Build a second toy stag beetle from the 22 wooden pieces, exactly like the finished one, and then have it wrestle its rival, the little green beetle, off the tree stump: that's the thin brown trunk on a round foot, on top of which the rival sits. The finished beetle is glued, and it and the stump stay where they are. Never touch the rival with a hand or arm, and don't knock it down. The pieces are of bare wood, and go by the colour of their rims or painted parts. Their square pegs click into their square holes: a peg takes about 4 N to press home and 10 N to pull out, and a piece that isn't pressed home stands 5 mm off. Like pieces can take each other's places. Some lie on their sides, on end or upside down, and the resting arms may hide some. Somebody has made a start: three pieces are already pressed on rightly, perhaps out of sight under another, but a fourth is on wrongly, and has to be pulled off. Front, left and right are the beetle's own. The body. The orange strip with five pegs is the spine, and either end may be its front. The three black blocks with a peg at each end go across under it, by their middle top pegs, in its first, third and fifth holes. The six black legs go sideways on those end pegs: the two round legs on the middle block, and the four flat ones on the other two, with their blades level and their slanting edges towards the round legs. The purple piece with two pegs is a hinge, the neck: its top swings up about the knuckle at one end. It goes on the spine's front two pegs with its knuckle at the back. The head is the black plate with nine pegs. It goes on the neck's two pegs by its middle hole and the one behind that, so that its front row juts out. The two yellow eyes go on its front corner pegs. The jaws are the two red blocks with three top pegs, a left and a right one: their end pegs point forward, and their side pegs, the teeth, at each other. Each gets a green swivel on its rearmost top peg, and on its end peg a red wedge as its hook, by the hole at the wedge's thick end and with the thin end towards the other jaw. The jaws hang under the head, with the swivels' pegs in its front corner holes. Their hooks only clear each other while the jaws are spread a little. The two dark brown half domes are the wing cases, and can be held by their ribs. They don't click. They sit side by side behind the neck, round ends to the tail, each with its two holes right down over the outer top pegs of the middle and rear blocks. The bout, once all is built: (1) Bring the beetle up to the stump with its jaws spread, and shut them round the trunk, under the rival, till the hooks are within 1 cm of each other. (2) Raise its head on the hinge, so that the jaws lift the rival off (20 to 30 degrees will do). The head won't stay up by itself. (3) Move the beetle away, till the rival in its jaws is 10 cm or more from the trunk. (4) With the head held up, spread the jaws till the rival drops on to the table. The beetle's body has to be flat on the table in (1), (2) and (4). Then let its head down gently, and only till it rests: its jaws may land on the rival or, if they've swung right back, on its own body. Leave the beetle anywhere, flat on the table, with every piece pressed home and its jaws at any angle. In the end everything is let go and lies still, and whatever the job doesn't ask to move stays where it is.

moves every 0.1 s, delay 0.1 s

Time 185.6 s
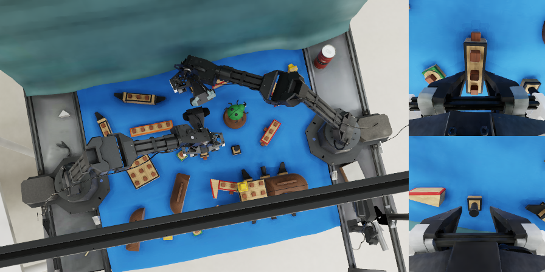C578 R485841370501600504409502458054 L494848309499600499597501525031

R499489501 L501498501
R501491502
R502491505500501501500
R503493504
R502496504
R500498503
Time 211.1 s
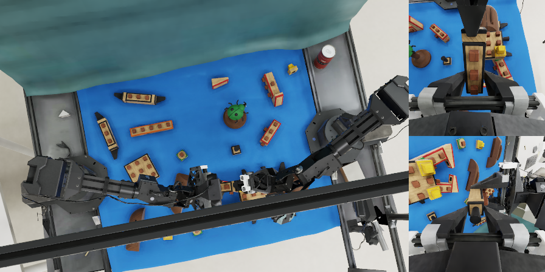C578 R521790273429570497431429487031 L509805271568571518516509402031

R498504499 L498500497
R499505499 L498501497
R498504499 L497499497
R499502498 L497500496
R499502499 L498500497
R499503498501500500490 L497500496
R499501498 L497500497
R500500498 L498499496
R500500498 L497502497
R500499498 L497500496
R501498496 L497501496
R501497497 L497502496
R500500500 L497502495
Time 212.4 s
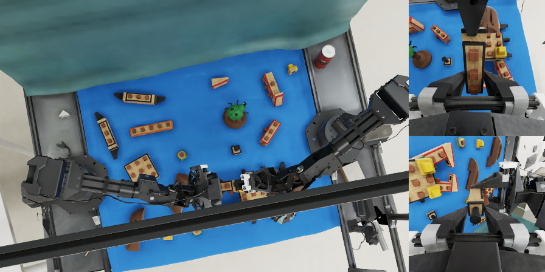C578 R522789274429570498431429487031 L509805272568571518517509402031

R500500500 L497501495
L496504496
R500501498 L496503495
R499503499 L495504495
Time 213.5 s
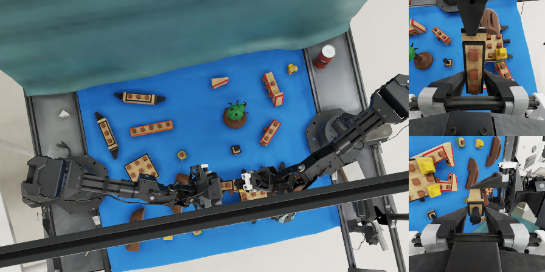C578 R522789274428570498431429487032 L509804272569570518517509402031

R498502498500500500521 L496507497
R498502497 L497506498
R497502497 L497505497
R498502498 L497506497
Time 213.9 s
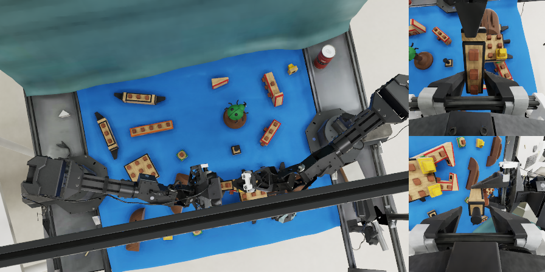C578 R522789274429570498431429487054 L509804272569570518517509402031

R498503499 L496507497
R498501498 L497506497
R498501498 L497506497
R498503498 L497506498
R498503499 L497506497
R498502498 L497506497
R498503498 L497506497
R498502498 L497505497
R498502498 L498504498
R506494499 L498504499
R512484498 L499503499
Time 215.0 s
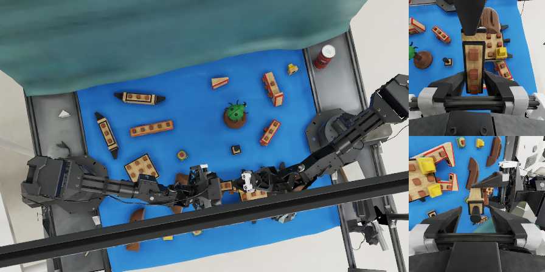C578 R523789275429570498431429487054 L509805272569570518517509402031

R525475500 L498504500
R533470500 L499504500
R543478512500500499500 L485492502497496503490
R551491523501500498500 L472482505495492505490
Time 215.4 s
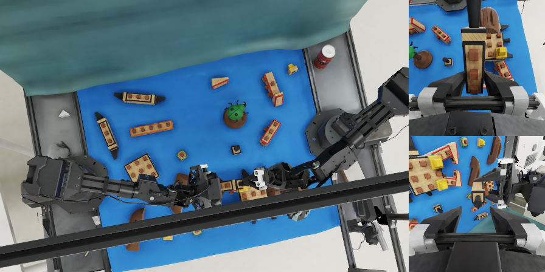C578 R532781277429571498430430487054 L508805272568571519518509402031

R539520542509502486500 L455473507492489507490
R522541552516504475500 L446471507490488508490
R506554559516504464500 L435475504488487510490
R501558558512504458500 L429480500487488512490
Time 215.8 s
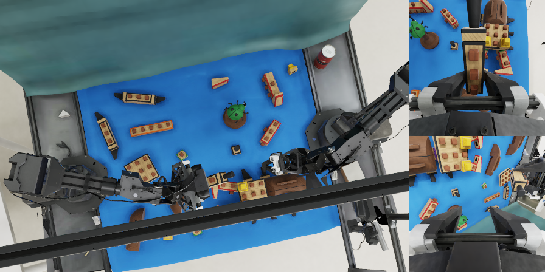C578 R545786291443582507419445480054 L493796274559578520530501405031

R492559549501501457500 L427485496486490513490
R485557540492499459500 L428489493486492513490
R470558525489499470500 L434494491487495513490
R457557514489500482500 L441496490488497512490
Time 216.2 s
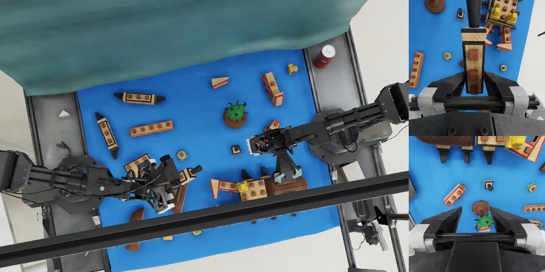C578 R543807309489599511403492477054 L469789272546588512542490410031

R456556501493499491500 L450499491490498511490
R457552497496500497500 L456500492492499509490
R467546496 L466502493494500508490
R476544497 L472504494495500507490
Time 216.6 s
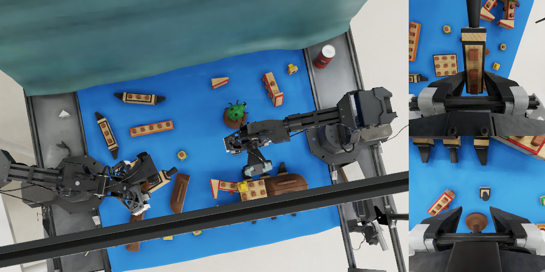C578 R530825310501600503403501477054 L451786268537593502546484412031

R487537498 L485505496497500505490
R492532498 L493505499498500504490
R497520499 L499506500499500503490
R501512500 L500507501500500503490
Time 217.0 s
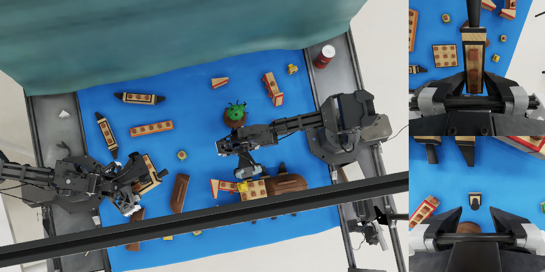C578 R525836310499600502403499478054 L446786267535594498546482413031

R503508500 L500506501
R503507500 L501506501
R502506499 L501505500
R503506499 L501506500
R502506499 L501507500500501503490
R503506500 L501506501501501503490
R502506499 L501506500
R503506500 L501506501
R503506500 L501506500
R503505499 L502506500
R503506499 L501506501
R503506500 L501506500
R502506500 L501506500
R503506500 L501506500
R503506500 L501506500
R503506499 L501506500
R503506499 L501506500
R502506499 L501506500
R503506499 L501505500
R502506500 L501506500
R502505500 L501506500
R503506499 L500507501
R503505500 L502506500
R503508500 L501506500
R504512501 L501506500
R504511501 L501505500
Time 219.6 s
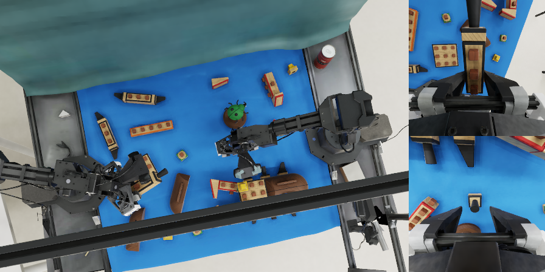C578 R525838310499600502403499478054 L445786267534594498546482413031

R504511501500500497500 L501505500
R505512500500500496500 L502506500
R505511500499500496500 L501506500
R504512500 L501506500
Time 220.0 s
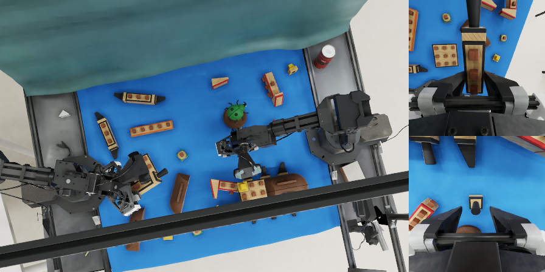C578 R525840310500600502403501478054 L445786267534594498546482413031

R502512500 L501507500
R503512501 L501506500
R502512501 L501505500
R503514501 L501505500
